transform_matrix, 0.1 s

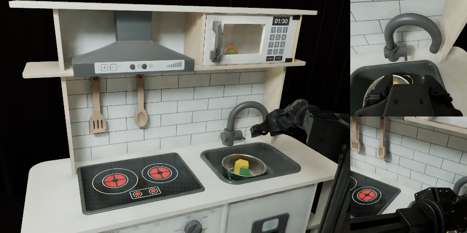R 347 -182 84, 77 -14 -62, -19 -98 -1, 49. Camera -210 351 410, 84 -40 -37, -42 -91 4
matrix: 0.606 -0.187 0.773 0.347 -0.122 -0.982 -0.142 -0.182 0.786 -0.009 -0.618 0.084; gripper: 0.049

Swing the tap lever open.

done
